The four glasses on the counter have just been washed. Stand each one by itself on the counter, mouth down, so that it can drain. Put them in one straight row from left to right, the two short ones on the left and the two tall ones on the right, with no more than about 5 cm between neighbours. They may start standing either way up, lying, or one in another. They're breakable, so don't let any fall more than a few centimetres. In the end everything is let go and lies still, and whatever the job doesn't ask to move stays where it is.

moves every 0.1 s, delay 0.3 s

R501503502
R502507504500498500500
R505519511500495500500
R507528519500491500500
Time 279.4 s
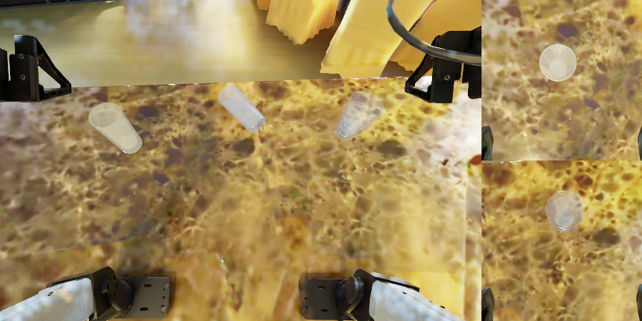C567 R570561299502586550600499498098 L430563301501589546600499501098

R509534524502488500500
R509534528504486500500
R508534530505485501500
R505520525506488501500
R503520526507488500500
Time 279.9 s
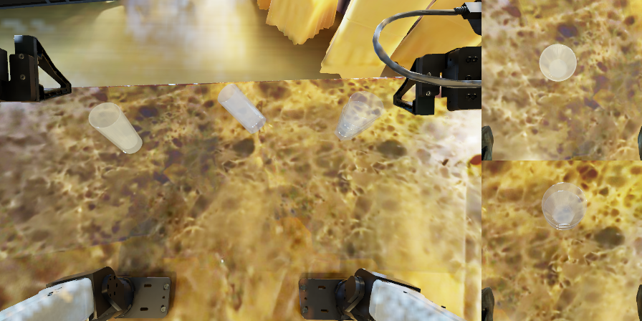C567 R572570301500589546600499503098 L430563301501589546600499501098

R502520524507489500500
R502523522506489501500
R503522521505491501500
R502511516505493501500
R500508514505494501500
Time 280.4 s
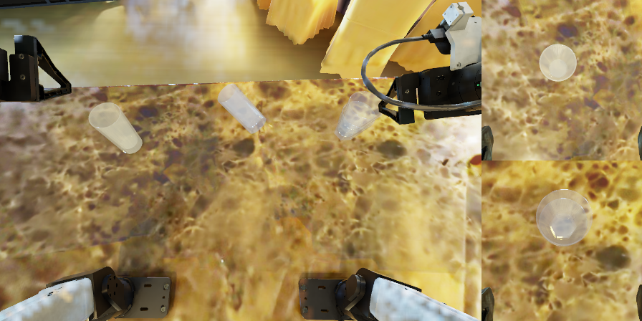C567 R575584309493588547599499516098 L430563301501589546600499501098

R499507512504495501500
R498511510503496502500
R498511509502497502500
R498510509502497502500
R498508509502497502500
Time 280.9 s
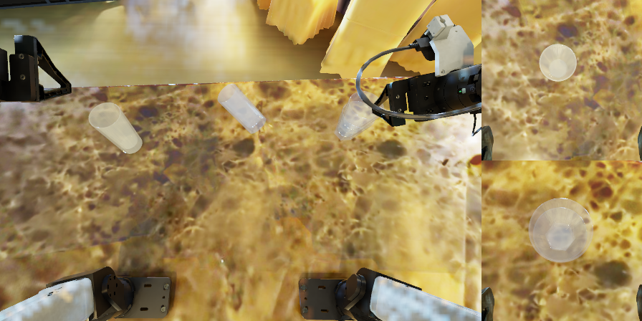C567 R576590314491586550597498522098 L430563301501589546600499501098

R498506507502497502500
R497507506501497502500
R496507506501498502500
R496506505
R496505504
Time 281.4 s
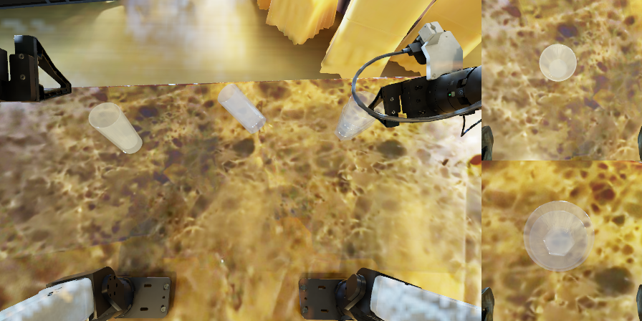C567 R577593316490586550597498523098 L430563301501589546600499501098

R497503503
R497502502
R497503502
R497503501
R497503501
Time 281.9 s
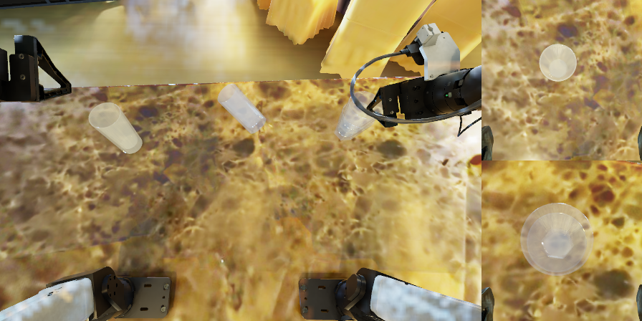C567 R577594317490586551597497524098 L430563301501589546600499501098

R497503501
R496502502
R496503502
R497502501
R497502501
R497502501
R497502501
R497502501
R497501501
R498501501
R498501501
R498501501
R498501501
hold
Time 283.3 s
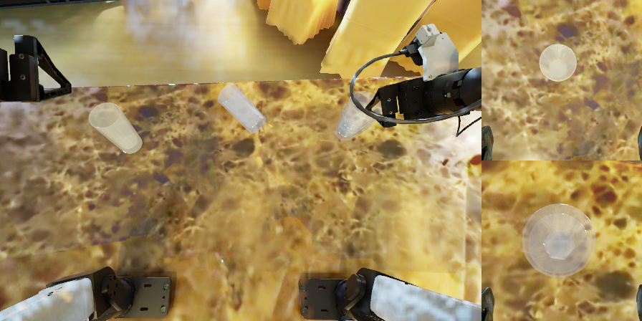C567 R576594317489586551597498524098 L430563301501589546600499501098

hold
hold
hold
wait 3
R500503501
R500505503
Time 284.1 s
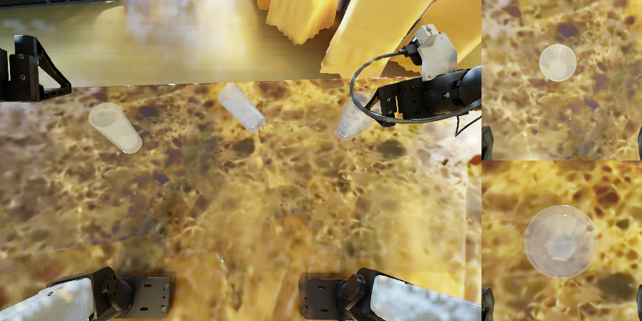C567 R576595317488585551597499525098 L430563301501589546600499501098

R499514509
R498520515
R496525519
R496524520
R498519519
R500512515502501499500
R501508513502502498500
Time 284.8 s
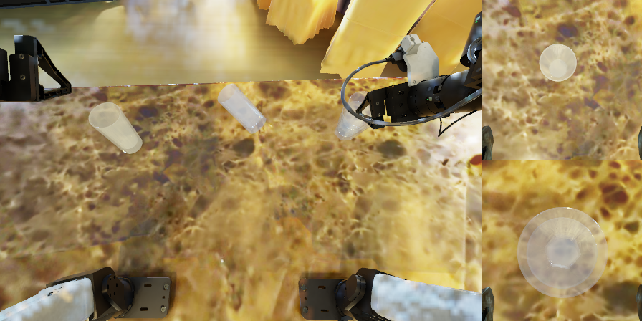C567 R575602320486586549597501526098 L430563301501589546600499501098

R500508511
R499508509
R500509508
R501508507
R501507506
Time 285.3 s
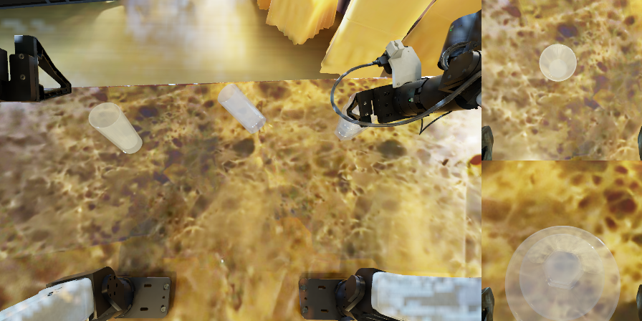C567 R574608325485585550597501526098 L430563301501589546600499501098

R501507505
R501507505
R501505504
R501503503
R501501501
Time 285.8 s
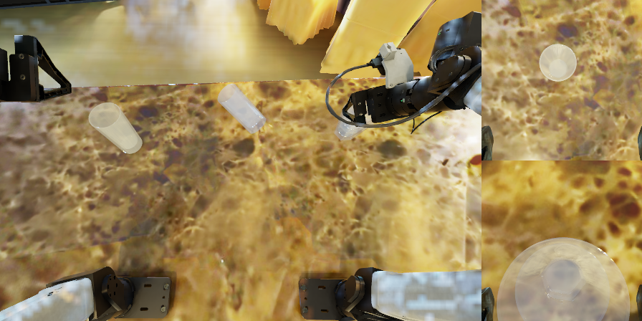C567 R573611327486585550597501526098 L430563301501589546600499501098

R502501501
R502501500
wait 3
R502501500
hold
hold
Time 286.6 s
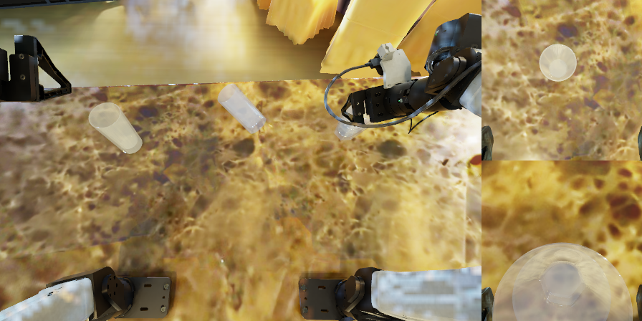C567 R573611328486585551597501526098 L430563301501589546600499501098

hold
hold
R500500501500500500494
R500500501500500500494
R500500500500500500488
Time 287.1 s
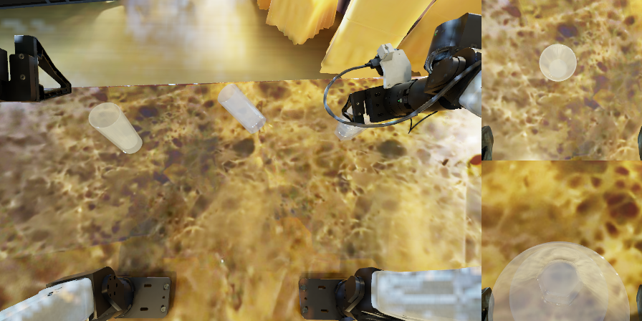C567 R574612328487585550597500525098 L430563301501589546600499501098

R500500501501500500488
R500500500501500500488
R500500500500500500488
R500499500500500500488
R501498501501500500488
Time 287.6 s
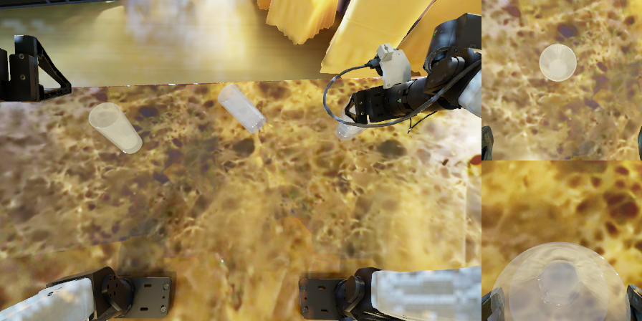C567 R574612328487585550597500525081 L430563301501589546600499501098

R501498501500500500494
R501498501501500500494
R501494501501500500494 L501500500501499499500
R501490501500500500504 L502501500502499498500
R501476501 L505502500505497495500
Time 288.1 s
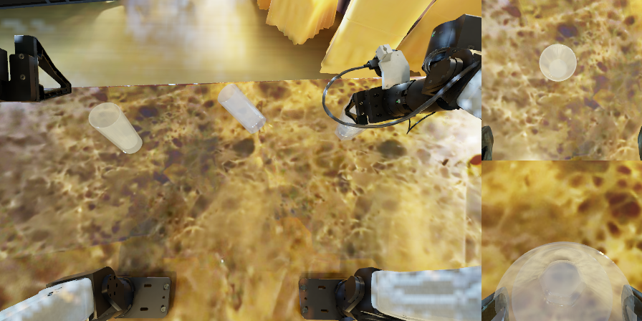C567 R573612328487586550597500525077 L430563301501589546600499501098

R501461501 L508501501509494492500
R501447502 L511498501513492489500
R500440502504500500500 L512496504516492488500
R499443500504500500500 L512495506515492487500
R494445495505503503500 L513496508517491485500
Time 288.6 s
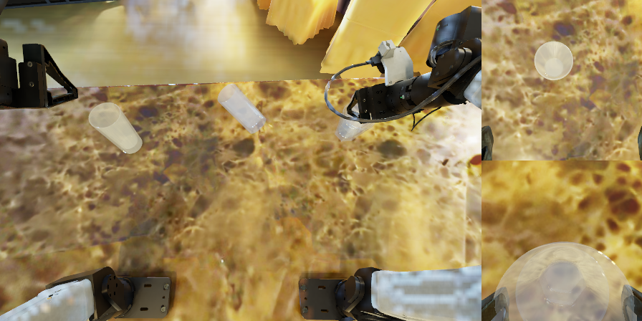C567 R573608328487587548597501525077 L432566300503588547600495503098

R490444493508505505500 L514496509519490482500
R484448493513508509500 L516497508520490479500
R478451495518510513500 L517493509522491478500
R473457497521511517500 L517491511522492477500
R469465499522511520500 L518491512522494476500
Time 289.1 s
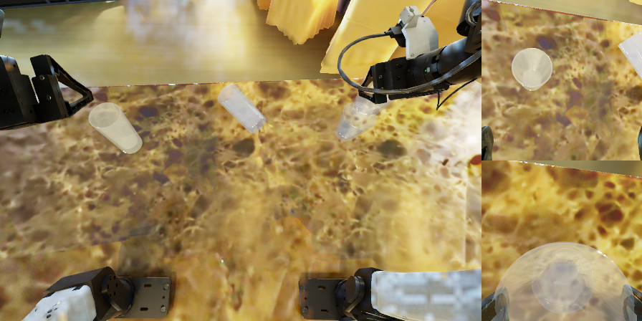C567 R573594327487586549598502521077 L437568299511579561597478511098

R468466503523510522500 L518490512522495475500
R468462506524509524500 L519489511521497474500
R467458508525507525500 L520488510520499473500
R465455509526505526500 L521486510520501473500
R463456507525503527500 L522487509518504473500
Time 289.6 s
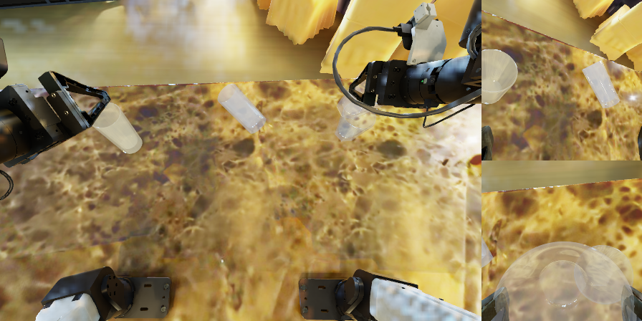C567 R563590322481576562598519507077 L443572299523560576586451513098

R461455506524502528500 L523486507517506473500
R461455505523500529500 L524485506515508473500
R461453504522498529500 L524485504513510473500
R461453503520496530500 L525485503510512473500
R460453502519495530500 L526485501508514474500
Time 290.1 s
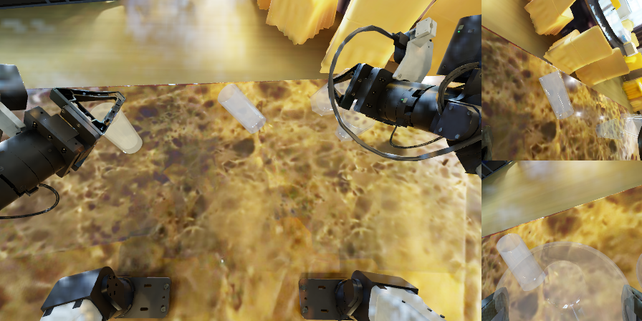C567 R550588320468559574588547502077 L451575300540537584565424503098

R460454500517493530500 L526485499506516475500
R460455498515492530500 L526487498504518476500
R461455497513490530500 L526490497501519478500
R462455496512489529500 L526490496499520479500
R463456495510488529500 L526489495497521481500
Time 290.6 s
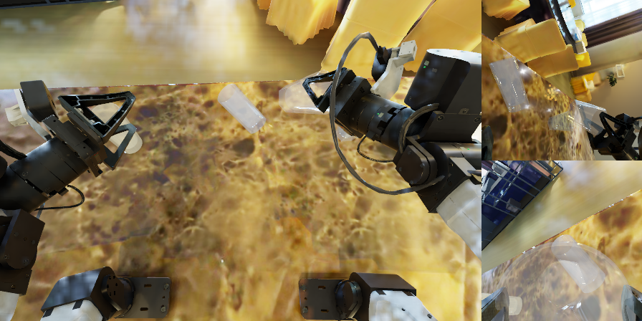C567 R535587318451541577567574504077 L459577301558518579537407494098

R463460495508488528500 L525490494496521483500
R464465495505487527500 L527491495496520486500
R467467494503487526500 L527493496497517488500
R477465496506490520500 L520490496500512492500
R480465495506490518500 L516490499502508495500
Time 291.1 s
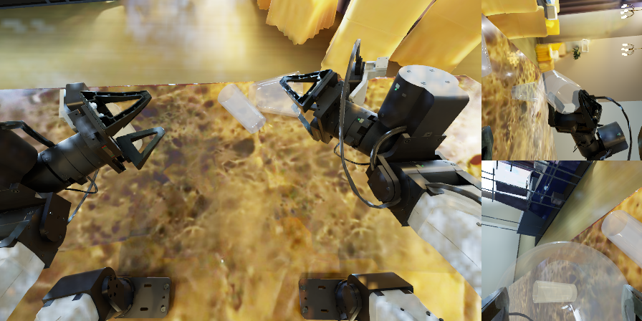C567 R521585316433524571538592505077 L468580302578508563511401500098

R482465495507491516500 L514490501503505497500
R482469495506491515500 L513493503502504498500
R485471495507492512500 L510493504502502498500
R488471495507493510500 L505491505503500499500
R489471495508493509500 L504490506504499499500
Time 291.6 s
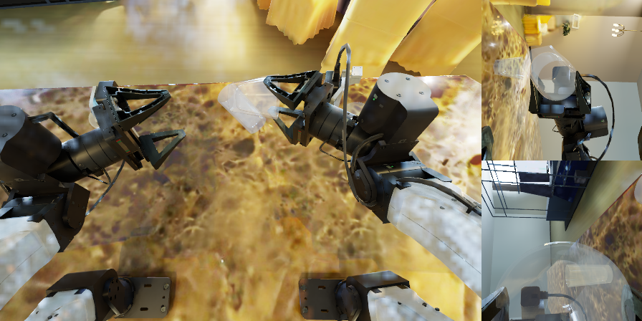C567 R513584314424515563518598498077 L476580302586504551502400504098

R489473495508493509500 L503490506505498500500
R488476495507493509500 L503490507505498500500
R490477495507494508500 L501489506505498500500
R492475495508494507500 L500489506505498500500
R495473497510496506500 L499489505505498500500
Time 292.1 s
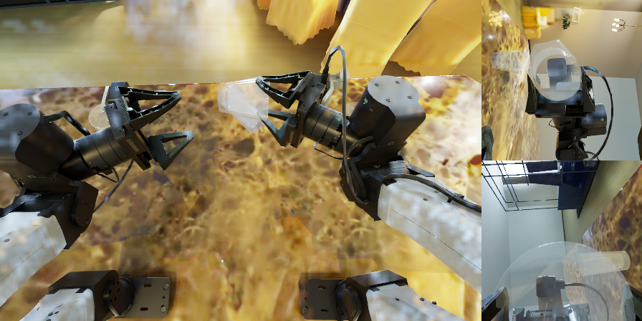C567 R508584313418510557506599492077 L480581302588504548501400506098

R496473497511497504500 L499489505505499500500
R497475498511497503500 L499489504505499500500
R498476498511497502500 L499489504505499500500
R498476498511498502500 L500489504505499500500
R499476498512498502500 L500489504505499500500
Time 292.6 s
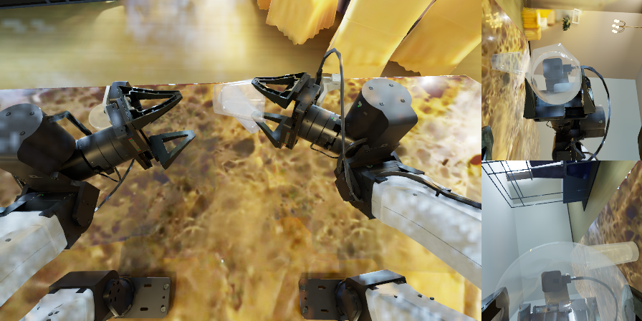C567 R506584312416507554501599488077 L480581302587504549501400506098

R499476499512498502500 L499489504505499500500
R499476499512498502500 L499489504505499500500
R499477499511498502500 L499489504505499500500
R499477499511499502500 L500489504505499500500
R499477499511499502500 L500489504505499500500
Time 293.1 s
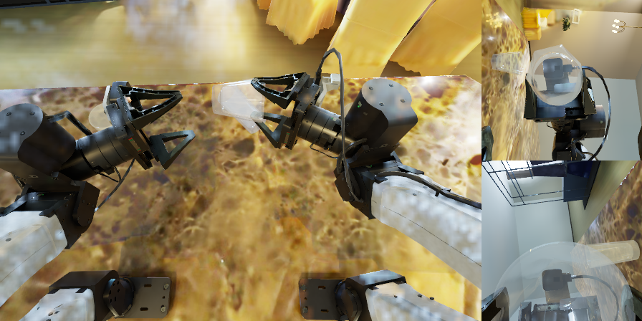C567 R506584312416507553501599489077 L480581302587504549501400506098

R499477499511499502500 L499490504504499500500
R499477499511499502500 L500491504503499500500
R499477499511499502500 L500491503503499500500
R499478499511499501500 L500492503503499500500
R499481499509499501500 L499493503
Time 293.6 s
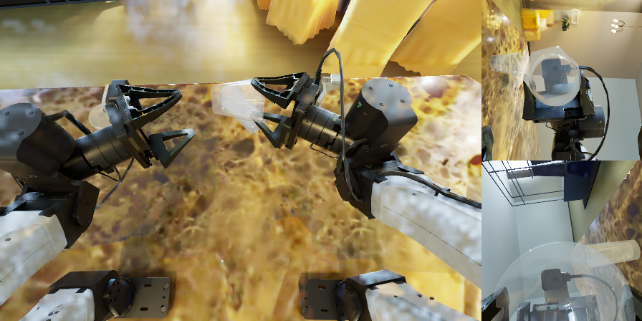C567 R506584312416507553501599488077 L480580302587503549501400505098

R500484498507499501500 L499493503
R500486499506499501500 L500493503
R500487499506499501500 L500493502
R500488499505499500500 L499493503
R500489499504499500500 L500493503
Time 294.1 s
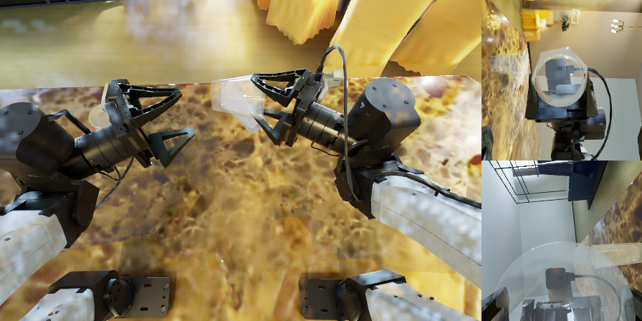C567 R505581312415503553500600493077 L480580303587503549501400505098

R500490499504500500500 L499493503
R500490500504500500500 L500493503
R501490500504500500500 L500493503
R501490500504500500500 L500493503
R501490500504500500500 L501492504
R501490500504500500500 L503491505
R501490500504500500500 L509491509502501500500
R500490500504500500500 L514491512
R500492501503500500500 L521492517
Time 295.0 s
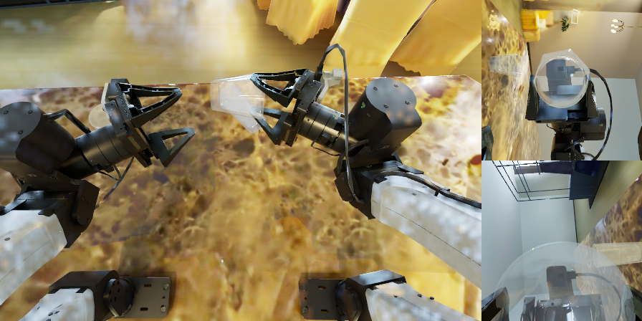C567 R505580312415502553500600495077 L480580303587503549501400504098

R500494501 L524492519502500500500
R500495502 L516494516
R500495502 L513495516503497500500
R500495502 L512495514503497500500
R500495502 L514494515503497500500
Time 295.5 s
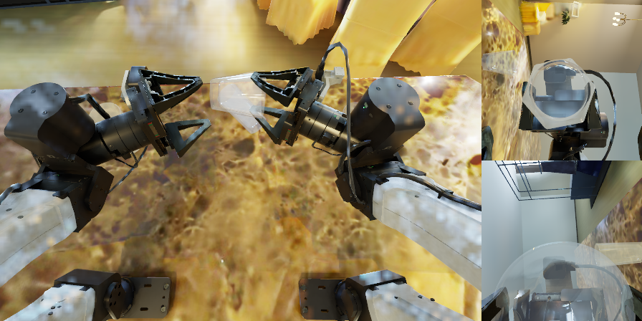C567 R505579311415502552499600496077 L488578307589504545502400505098

R500495502 L512494512503498500500
R500495502 L508494511503497500500
R500496501 L506495510503497499500
R501498501 L507495509504498499500
L507495509503498499500
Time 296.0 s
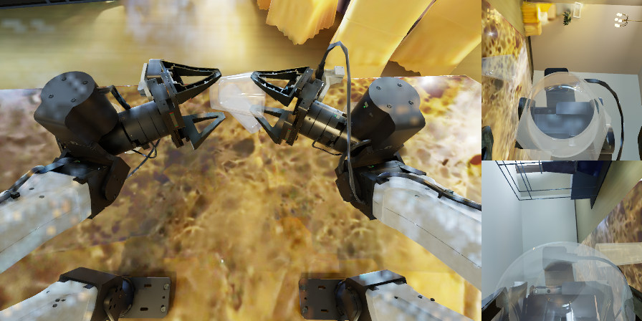C567 R505579311415501552499600497077 L494579311589505546502400506098

L506494508503499499500
L505492508503499499500
L504493507503499499500
L503494505503499499500
L502495504
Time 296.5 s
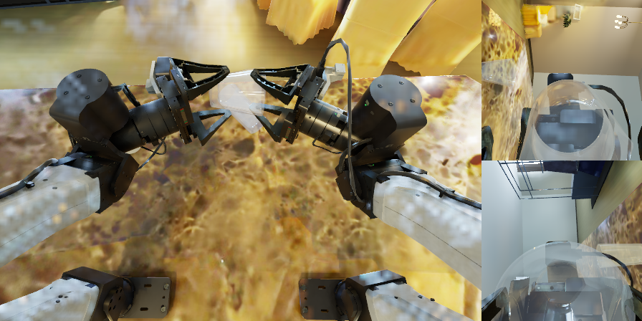C567 R505578312415501552499600498077 L497579313588504547502400505098

L501495503
L500495503
L500495503
L500495503
L500495503
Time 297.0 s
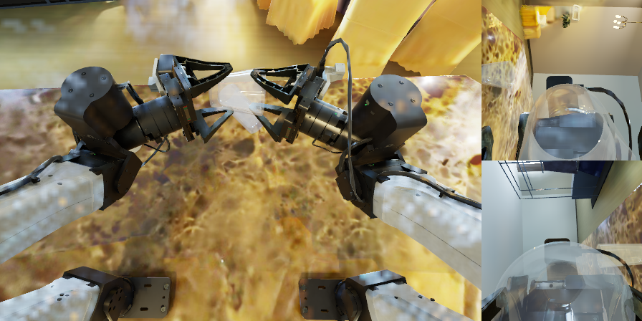C567 R505578312415501552499600498077 L498579314588504547502400504098

L500495503
L500495503
L500496502
L500497501
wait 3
L500500500500499500494
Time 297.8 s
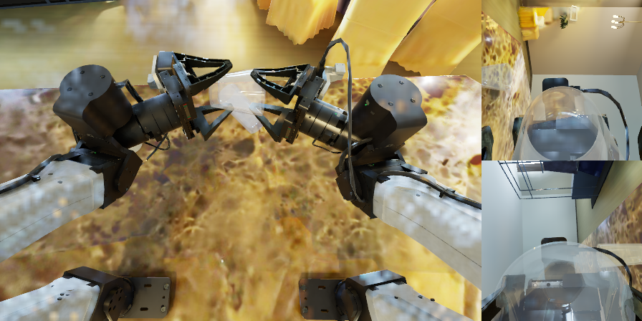C567 R505578312415501552499600498077 L498578314588502547502400502098

L500500500500500500494
L500500500500500500488
L500500500500500500488
L500500500500500500488
L500500500500500500488
L500500500500500500488
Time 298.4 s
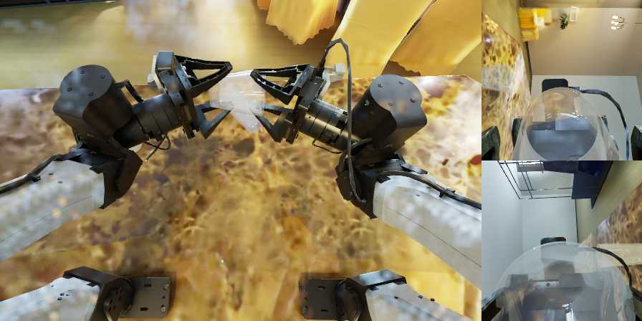C567 R505578312415501552499600498077 L498578315588502548501400502089

L500500500500500500488
L500500500500500500488
L500500500500500500488
L500499499500500500488
R500502500 L500499499500500500488
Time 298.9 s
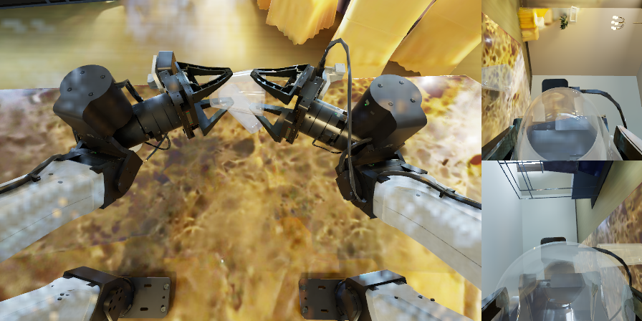C567 R505578312415501552499600498077 L498578315588502548501400502063

L500500499500500500494
R500502500 L500500499500500500494
L500500499500500500494
L500499499500500500504
R500502500500500500521
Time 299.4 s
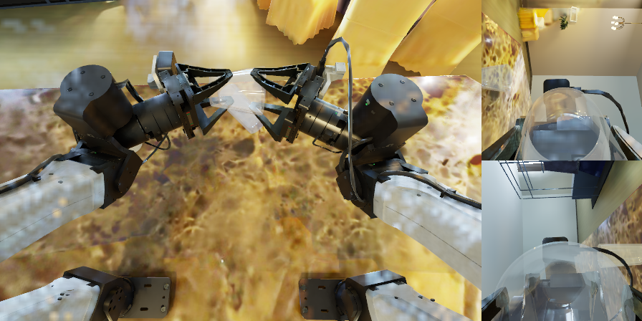C567 R505577312415500552499600498077 L498578315588502548501400502059

R500502500500500500521
R500503500499500500514
R500505499 L500497499
R500507499497500500500 L500496499
R500507500497500500500 L500496499
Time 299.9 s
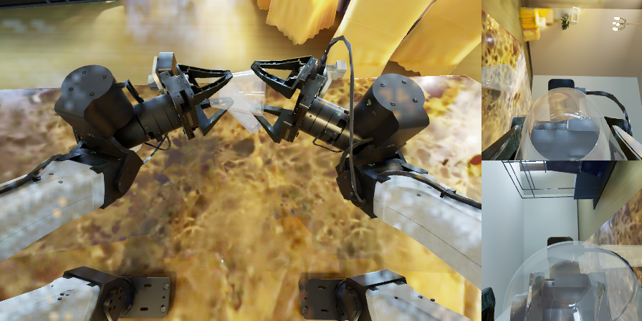C567 R505576312415499552499600501097 L498579315588503548502400504059

R503508499497500499500 L497497499
R506508499497500499500 L493497499
R515509497498501498500 L485499498503498502500
R524510497499503497500 L478500497504497504500
R532512497501507493500 L471505495507492509500
R534517496502509490500 L469513492508490514500
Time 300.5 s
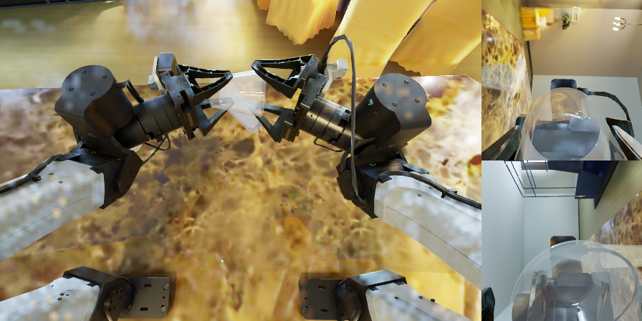C567 R505576311414498552499600501097 L498579315588504548502400504059

R530527496501511485500 L474519488510489518500
R527536498500512482500 L476519489511488521500
R527541499498513480500 L476522490512488524500
R529543501498514479500 L475523492511488526500
R531544502497515478500 L474524492511489527500
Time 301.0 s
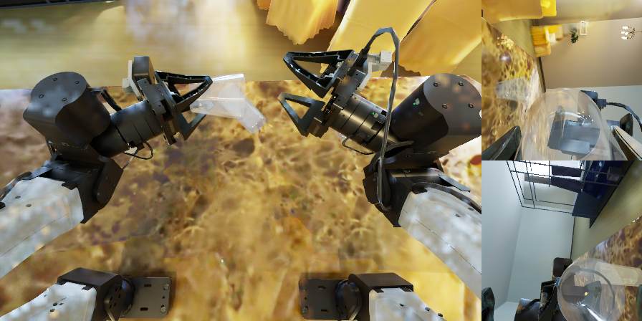C567 R518571311420497560509598515098 L488580313582509557513401497060

R531544503497515477500 L474525492510490528500
R531544502495514476500 L475526491509492529500
R532542502495513475500 L475526491508493530500
R532540501494512474500 L475525491506494530500
R532535501494511473500 L475525490505495531500
